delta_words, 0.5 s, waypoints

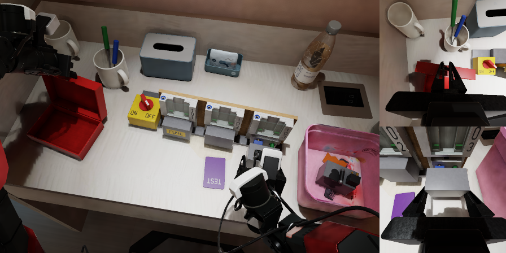R 178 652 274, 21 49 85, 97 0 -24, 75. L -303 526 487, 16 77 62, 97 0 -25, 8. Camera 692, 0 86 51, 100 0 0

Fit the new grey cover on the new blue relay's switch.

R right 3 down 1 away 7 tipaway 0 close 41 L right 2 down 10 away 9 tipnear 5 tipleft 1 close 1
